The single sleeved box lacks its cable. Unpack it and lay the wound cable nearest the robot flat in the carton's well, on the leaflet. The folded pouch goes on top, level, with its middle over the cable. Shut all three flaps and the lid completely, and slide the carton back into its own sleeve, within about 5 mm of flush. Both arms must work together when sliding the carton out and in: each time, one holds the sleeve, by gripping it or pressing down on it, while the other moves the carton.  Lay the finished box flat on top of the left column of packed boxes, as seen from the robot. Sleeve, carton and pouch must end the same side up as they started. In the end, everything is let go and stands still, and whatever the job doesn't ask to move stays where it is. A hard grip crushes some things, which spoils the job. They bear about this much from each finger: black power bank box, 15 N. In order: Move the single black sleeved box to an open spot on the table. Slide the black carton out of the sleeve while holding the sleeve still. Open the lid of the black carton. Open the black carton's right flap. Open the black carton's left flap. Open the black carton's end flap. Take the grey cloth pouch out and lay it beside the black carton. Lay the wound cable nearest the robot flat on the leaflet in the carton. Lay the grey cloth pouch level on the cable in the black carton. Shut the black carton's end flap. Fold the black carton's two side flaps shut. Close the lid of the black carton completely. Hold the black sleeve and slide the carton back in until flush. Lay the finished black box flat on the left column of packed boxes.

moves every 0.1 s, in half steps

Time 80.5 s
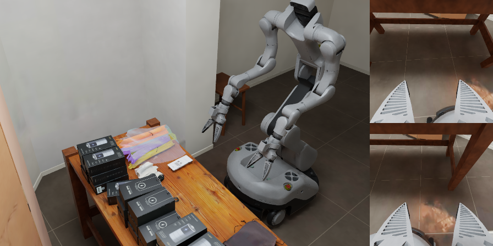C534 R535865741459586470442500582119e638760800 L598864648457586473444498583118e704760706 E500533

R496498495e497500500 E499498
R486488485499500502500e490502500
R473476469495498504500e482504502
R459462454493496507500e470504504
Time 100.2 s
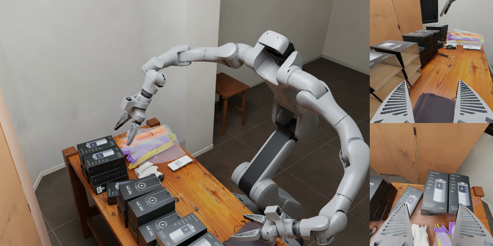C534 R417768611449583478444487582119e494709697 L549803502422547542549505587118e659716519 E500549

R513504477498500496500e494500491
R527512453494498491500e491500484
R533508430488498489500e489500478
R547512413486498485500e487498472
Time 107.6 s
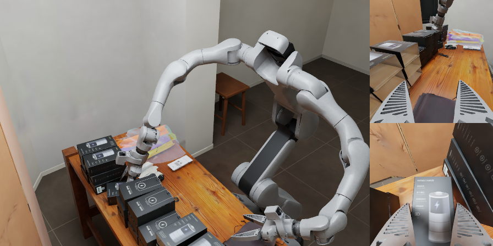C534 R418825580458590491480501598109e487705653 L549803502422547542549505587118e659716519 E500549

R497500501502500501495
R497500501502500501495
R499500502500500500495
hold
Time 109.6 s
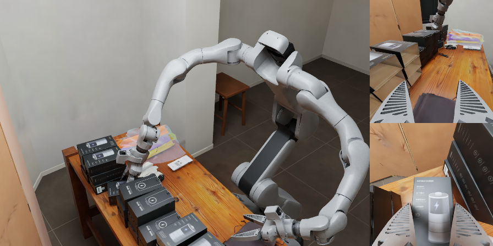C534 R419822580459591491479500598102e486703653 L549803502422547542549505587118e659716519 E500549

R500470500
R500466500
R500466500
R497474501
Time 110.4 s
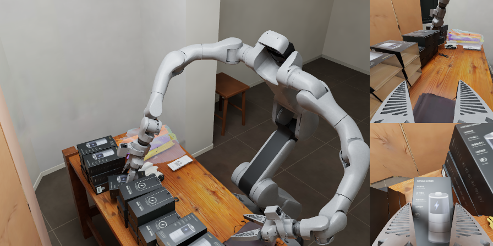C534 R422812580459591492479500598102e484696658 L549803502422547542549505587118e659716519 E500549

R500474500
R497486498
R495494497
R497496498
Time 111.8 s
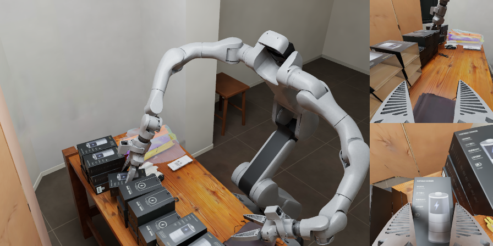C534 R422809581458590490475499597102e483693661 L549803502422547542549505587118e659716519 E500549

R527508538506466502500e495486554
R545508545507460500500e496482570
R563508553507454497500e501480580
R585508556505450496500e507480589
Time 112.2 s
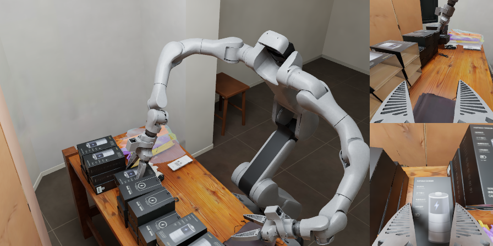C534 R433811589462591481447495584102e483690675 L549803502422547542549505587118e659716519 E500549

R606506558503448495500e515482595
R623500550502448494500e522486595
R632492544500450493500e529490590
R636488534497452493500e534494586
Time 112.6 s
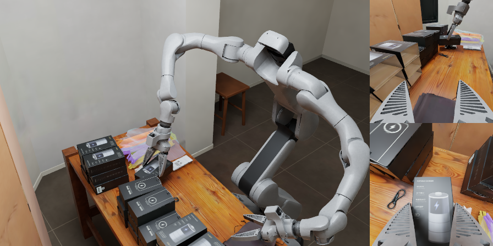C534 R457810598474592470419497559102e488687693 L549803502422547542549505587118e659716519 E500549

R630482526496456495500e536500578
R620478519495462497500e537502566
R601478515495470497500e533504554
R575480507495478497500e528504541
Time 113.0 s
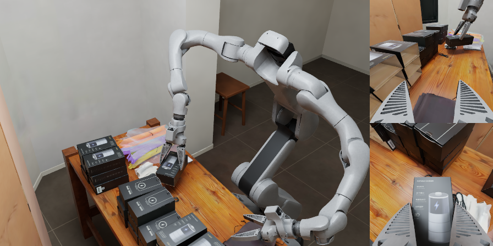C534 R479806600485591461407500537102e494687705 L549803502422547542549505587118e659716519 E500549

R544488506497486498500e518502524
R520498506500494500500e508500510
R505500503
R502502504
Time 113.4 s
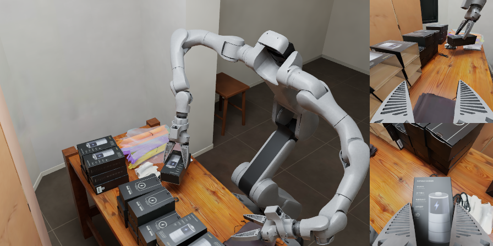C534 R483805601487591460406501533102e496688708 L549803502422547542549505587118e659716519 E500549

R503504502
R503504502
R503502502
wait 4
R501504496500496500500e496500495
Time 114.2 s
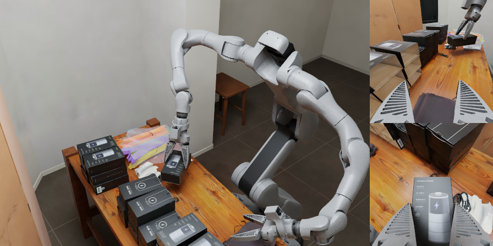C534 R483805601487591460405501532102e495688706 L549803502422547542549505587118e659716519 E500549

R504510481501486503500e484498477
R510516461504472505500e468498451
R526524438504460505500e457502425
R550536423505450503500e453508403
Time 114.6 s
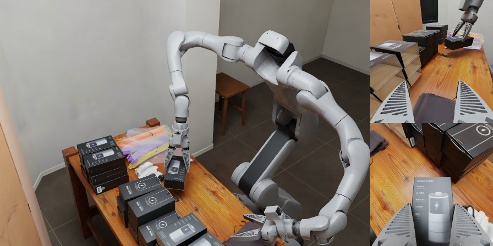C534 R486808591493591459401497511102e490688696 L549803502422547542549505587118e659716519 E500549

R577540407506442502500e456516383
R603542398506438499500e465528370
R629542399505438496500e479538367
R646538403503440495500e494544370
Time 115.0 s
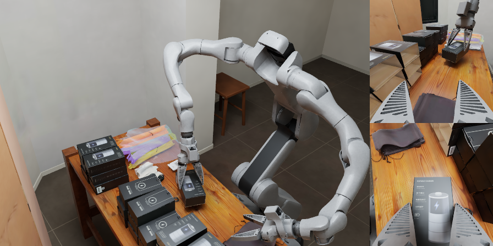C534 R506814569510592461405497469102e484693672 L549803502422547542550505587118e659716519 E500549

R650530414500446493500e506544381
R642522430500456493500e515540399
R616512446500468493500e517534422
R573508470501480496500e514522451
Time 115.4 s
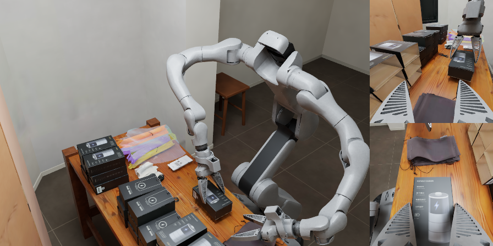C534 R531817556524591465417501444102e486700654 L549803502422547542549505587118e659716519 E500549

R530506491501492498500e506510480
R506502499
hold
hold
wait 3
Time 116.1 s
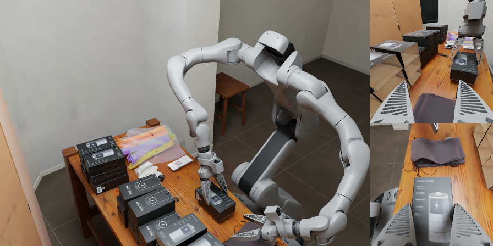C534 R533817555525591466419501442102e486701652 L549803502422547542549505587118e659716519 E500549

R500506500 L500502500500500500460
R500512500 L500500500500500500460
R501514498 L500500500500500500476
R503512499
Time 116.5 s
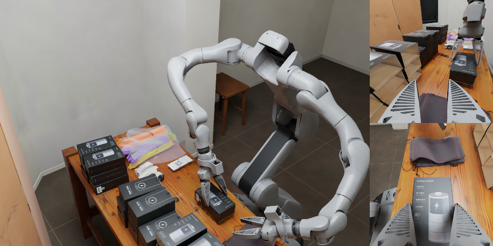C534 R533819554525591466419501442102e487702651 L549803502422547542549505587074e659715519 E500549

R503512502 Le492488490
R503512502 L500500500500500500460e491486489
R503512502 L500498493499500502460
R502512504 L498500499500500500475
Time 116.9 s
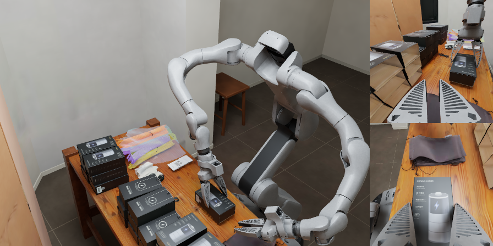C534 R533821554525591466419501442102e487703651 L549803502422547542549505587030e658714518 E500549

R502510504
R503508502
R503508502 L503504502
R503510502 Le491488492
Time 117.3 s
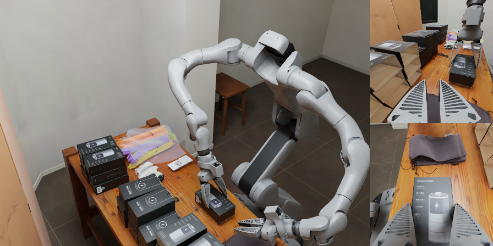C534 R533822554525591466419501442102e487704651 L549804503422547542550504587030e658714518 E500549

R502510504 Le491488492
R502508504 L498496492
R501506503 L498498496
R502508501 L500500500502500501485
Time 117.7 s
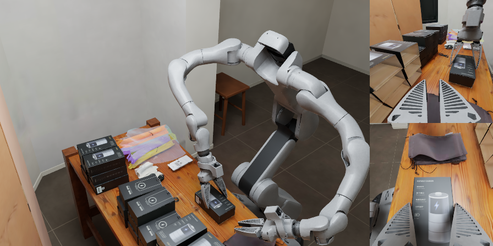C534 R533823554525591466419501442102e487704651 L549803502422547542550505587026e657713517 E500549

R503508502 L500500500500500500485
R502508504 L501500503500500500494
R501508503 L501500503500500500486
R502508504 L499502504502500501486
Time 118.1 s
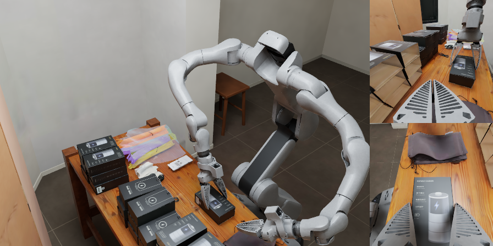C534 R533824554525591466419501442102e488705651 L549803502422547542550505587001e657712517 E500549

R503508502
R503506502 Le496494495
R502504504 Le496492495
R501502503 L500498493
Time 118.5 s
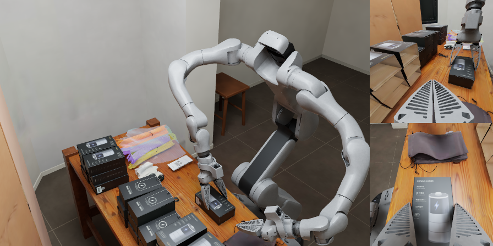C534 R533824554525591466419501442102e488705651 L549803502422546542550504587000e657712517 E500549

hold
hold
hold
hold
hold
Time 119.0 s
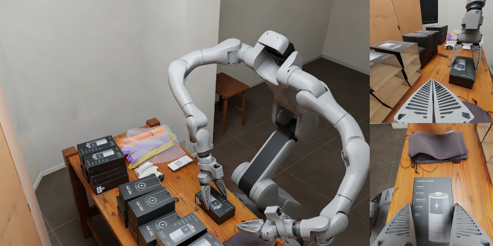C534 R533824555525591466419501442102e488705651 L549803502422546542550504587000e656712517 E500549

hold
hold
L499502502e498498499
L496506507e495500497
L492512516502502501500e491506496
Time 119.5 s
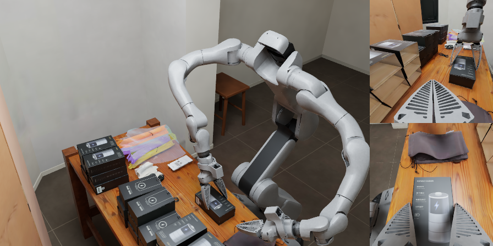C534 R533824555525591466419501442102e488705651 L549805503422546542550504587000e656712516 E500549

L486516527504504501500e483512496
L480518530503504502500e477514494
L478520536503506502500e473516494
L477522538503508502500e468516490
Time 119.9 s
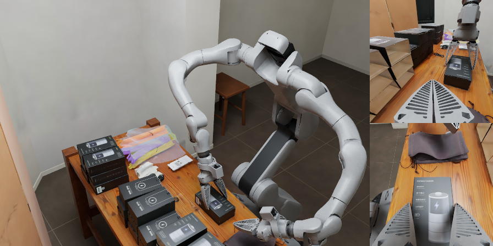C534 R533824555525591466419501442102e488705651 L547810511424545547553501585000e651715515 E500549

L473522540505506503500e463518490
L471522539502506504500e461516490
L475522541502508504500e459514489
L475520541502510504500e455514489
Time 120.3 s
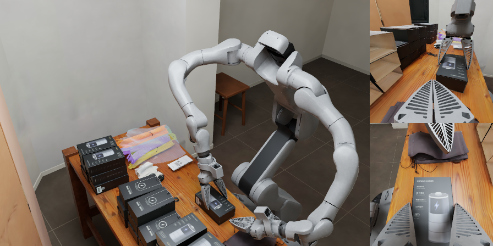C534 R533824555525591466419501442102e488705651 L544818522427543553558498581000e644718513 E500549

L475516536501510503500e455510489
L479514534499510502500e455506489
L487514530496510502500e456502490
L489512524496510502500e455502489
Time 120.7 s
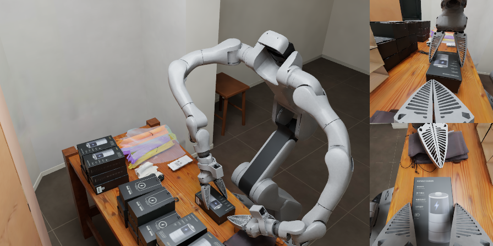C534 R533824555525591466419501442102e488705651 L544823531432544559564497577000e635720512 E500549

L492510516496510502500e456500490
L493508510494510501500e458498491
L498506506494510501500e462496491
L500504500494510501500e465494491
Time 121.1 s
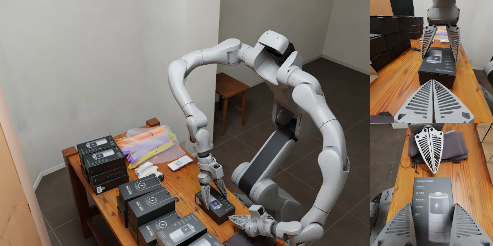C534 R533824555525591466419501442102e488705651 L546827534437546562570498572000e628719510 E500549

L502504497494508498500e470492491
L503502495494508498500e474490492
L503498492494506501500e480492494
L503500492494504501500e483494496
